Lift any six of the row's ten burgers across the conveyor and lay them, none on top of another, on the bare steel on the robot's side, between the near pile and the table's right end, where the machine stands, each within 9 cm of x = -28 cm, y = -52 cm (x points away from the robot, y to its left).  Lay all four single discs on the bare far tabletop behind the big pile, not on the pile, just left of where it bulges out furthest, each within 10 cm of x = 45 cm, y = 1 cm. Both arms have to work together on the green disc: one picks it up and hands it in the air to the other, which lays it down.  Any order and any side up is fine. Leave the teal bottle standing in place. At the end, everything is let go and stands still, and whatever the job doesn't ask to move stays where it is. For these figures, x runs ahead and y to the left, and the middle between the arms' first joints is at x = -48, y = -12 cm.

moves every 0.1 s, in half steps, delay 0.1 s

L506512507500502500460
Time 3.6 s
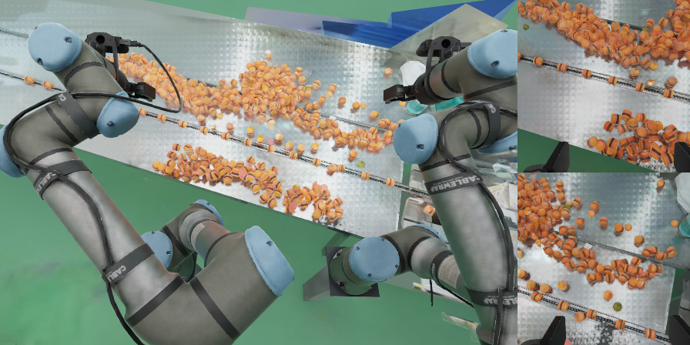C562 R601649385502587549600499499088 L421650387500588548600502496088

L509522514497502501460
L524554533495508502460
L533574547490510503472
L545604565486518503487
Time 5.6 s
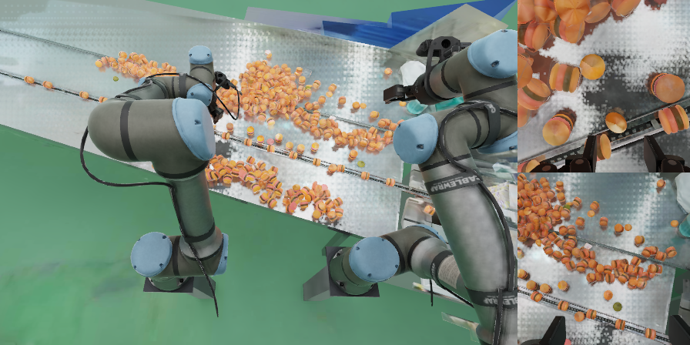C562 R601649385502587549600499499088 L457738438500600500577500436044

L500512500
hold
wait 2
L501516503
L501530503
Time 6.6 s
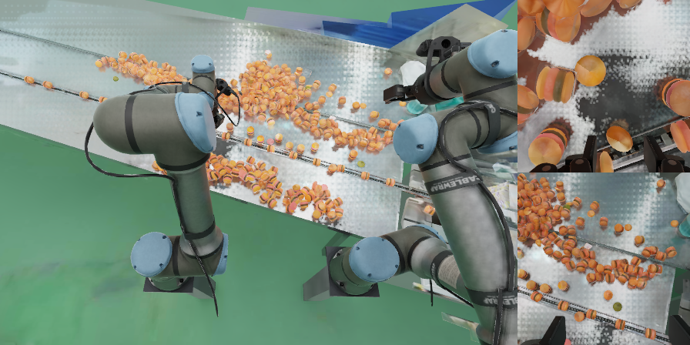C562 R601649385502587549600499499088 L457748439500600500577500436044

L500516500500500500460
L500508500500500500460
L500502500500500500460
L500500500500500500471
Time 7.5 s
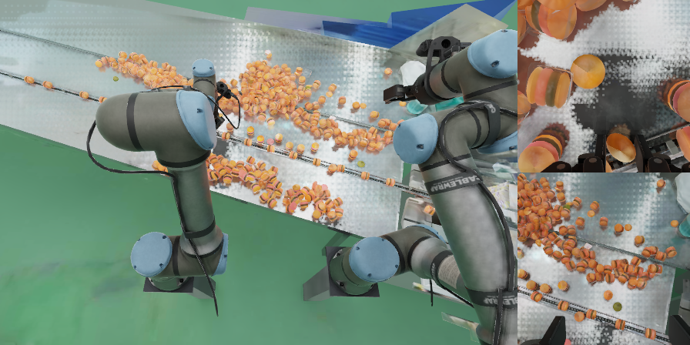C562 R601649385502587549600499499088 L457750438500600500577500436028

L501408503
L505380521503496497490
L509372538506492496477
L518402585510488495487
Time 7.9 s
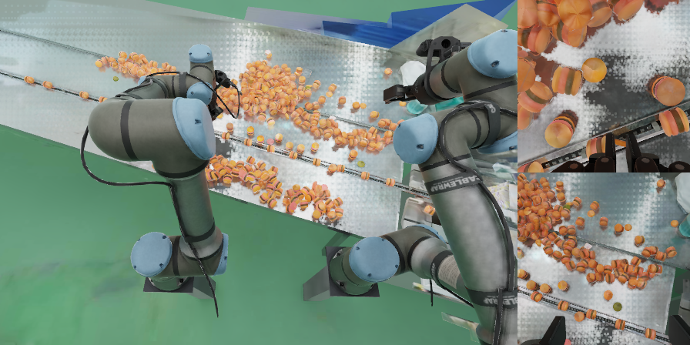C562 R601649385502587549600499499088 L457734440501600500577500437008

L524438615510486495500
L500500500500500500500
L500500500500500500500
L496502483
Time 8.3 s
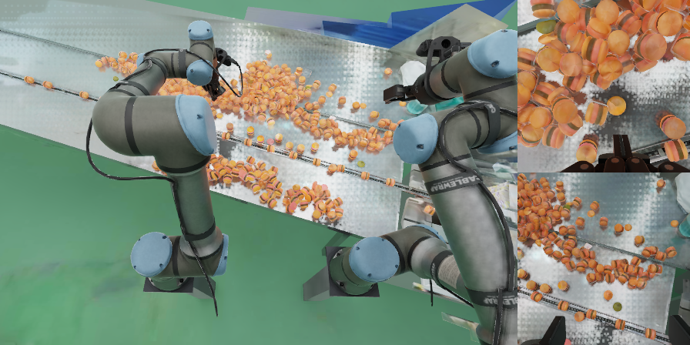C562 R601649385502587549600499499088 L459725449502600504580500440000

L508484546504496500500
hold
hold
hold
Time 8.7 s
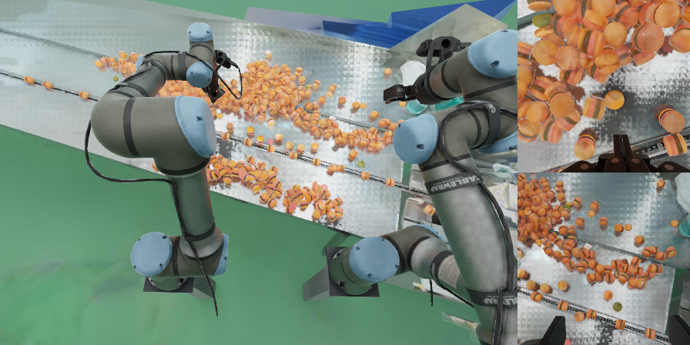C562 R601649385502587549600499499088 L460725451502600504580501441000

hold
L498500488500514500540
L495504474500528500540
L492508456499562502540
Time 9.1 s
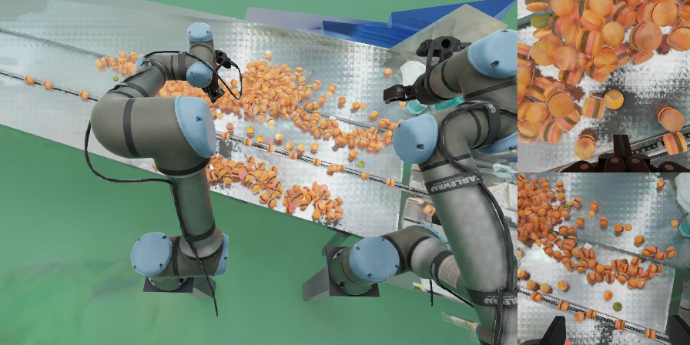C562 R601649385502587549600499499088 L460725450502600504577501437006

L488510448499584504531
L487512445499600504519
L488512448499598504507
L487518450499598504500
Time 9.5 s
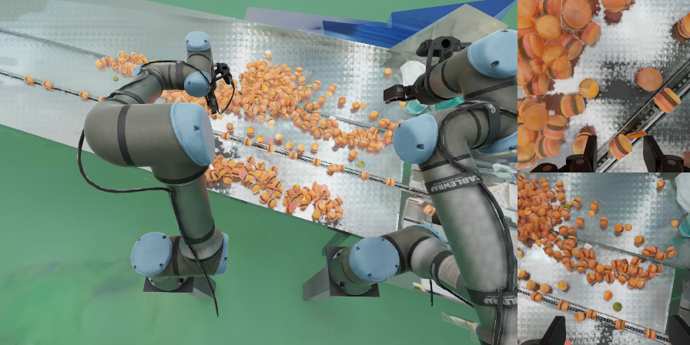C562 R601649385502587549600499499088 L458727441502600502536501407043

L489524451499600504500
L489546461497582503500
L492564471497566503500
L495562485499534502500
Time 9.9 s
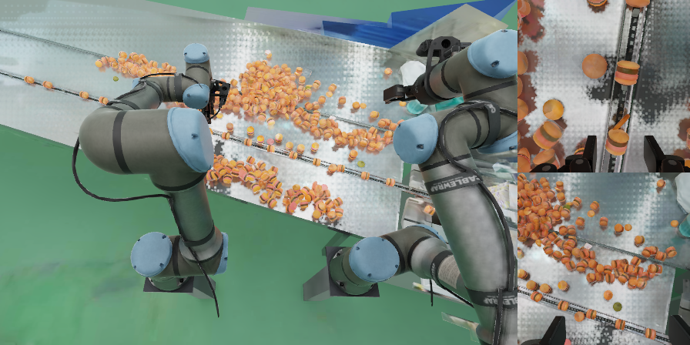C562 R601649385502587549600499499088 L456732433501600500479500402044

L497550492500514500500
L498526499
L498514499
hold
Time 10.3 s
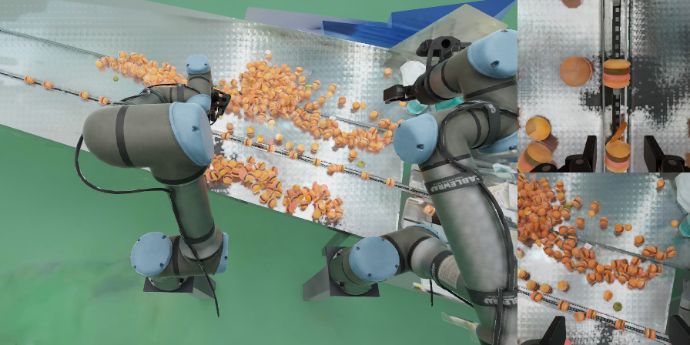C562 R601649385502587549600499499088 L456740432500600500469500405044

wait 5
L496514500
L491530501
L492548499
L496556499
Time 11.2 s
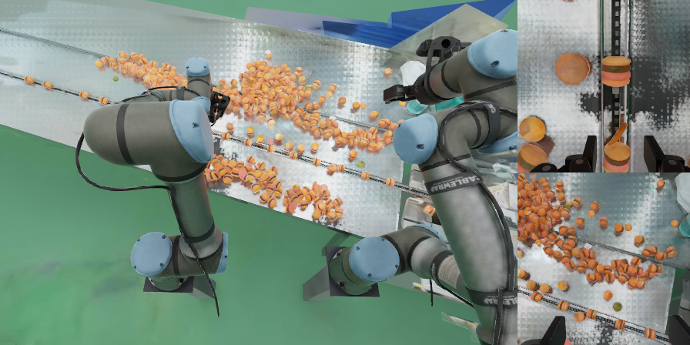C562 R601649385502587549600499499088 L455744432500600500469500405044

L501548498
L500536500
L500516500
L500508500
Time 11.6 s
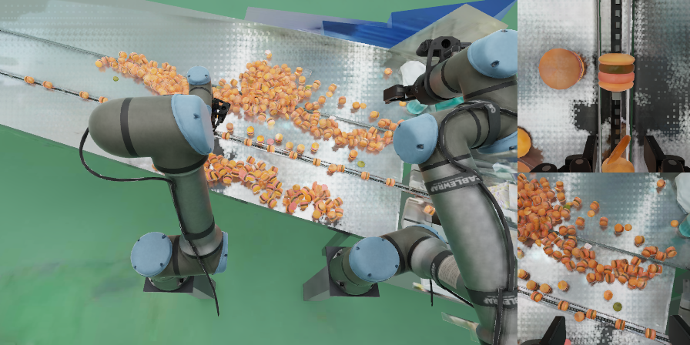C562 R601649385502587549600499499088 L455752432500600500469500405044

L500500500500502500460
L500500500500502500460
L500500500500500500460
L500500500500500500471
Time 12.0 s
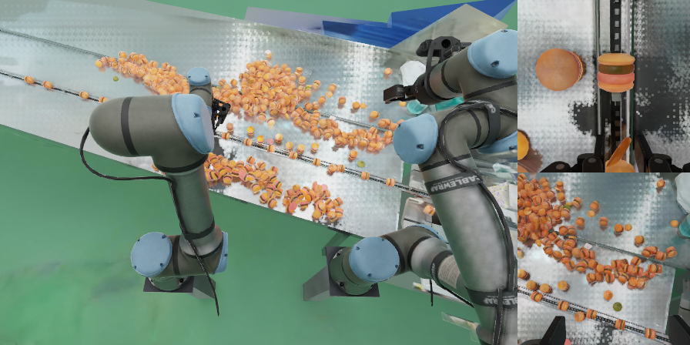C562 R601649385502587549600499499088 L455752432500600500468500405024

L500500500500500500480
L500500500500500500481
L500500500500500500481
L500486500500500500481
L500472500
L500432500
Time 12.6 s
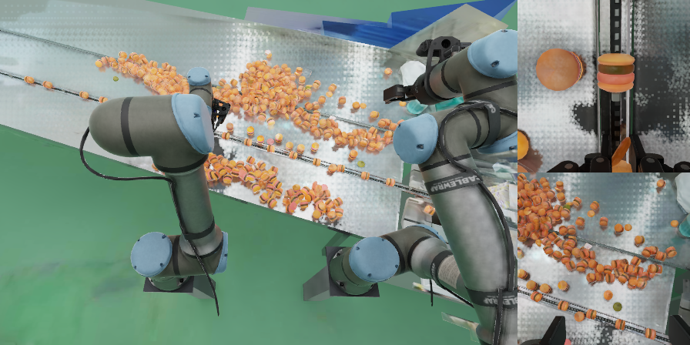C562 R601649385502587549600499499088 L455751432500600500469500405019

L499402504500496500490
L505372526503482497490
L510366545504466495490
L522400592506454491490
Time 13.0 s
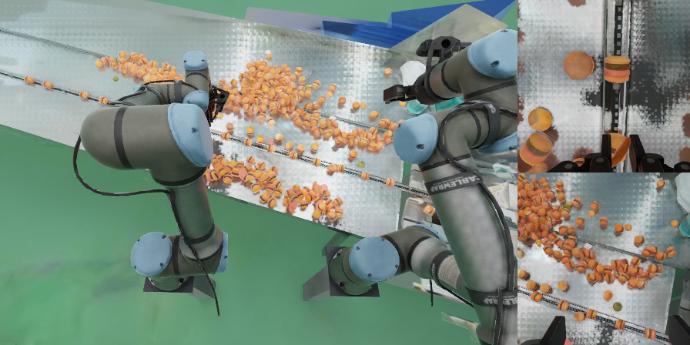C562 R601649385502587549600499499088 L455734434501600500475500403019

L529442623506448490490
L537482648507440488490
L537492648507436488490
L538498650507432488490
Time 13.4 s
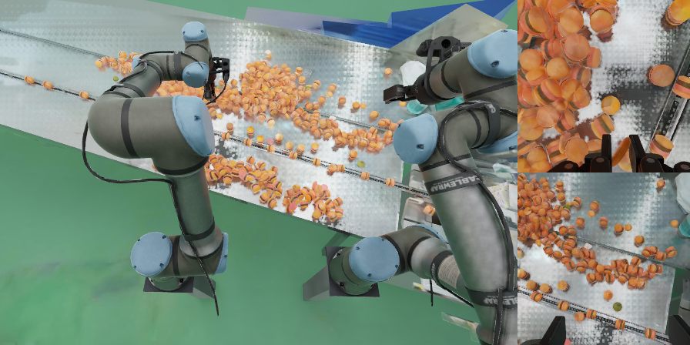C562 R601649385502587549600499499088 L460724456507600505510505401019

L538500650508430486490
L538500650508428486490
L538500650508430486490
L538498650508432486490
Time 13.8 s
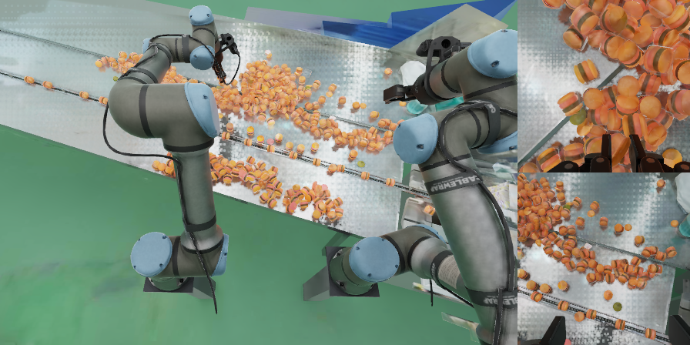C562 R601649385502587549600499499088 L466724483511598514552506415019

L538500650508432486490
L536500649505436487490
L537502648504440489490
L533530635504450489490
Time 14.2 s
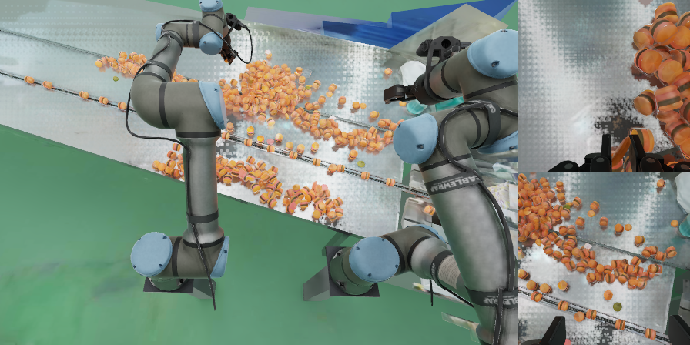C562 R601649385502587549600499499088 L473724511512596524583504445019

L532560622506456491490
L519588572502472494490
L511590532501484498490
L504578501
